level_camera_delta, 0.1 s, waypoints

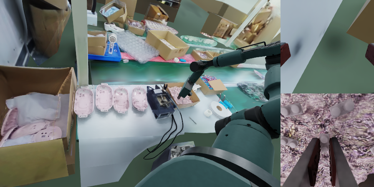R 461 602 604, 0 100 1, -49 1 -87, 9. L -464 828 -148, -38 84 39, 72 0 69, 86. Base. Head -47 55. Camera 641, 21 72 67, 96 -28 0

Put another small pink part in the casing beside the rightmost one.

R501487499500501501491 L500500501500500500500 E501500
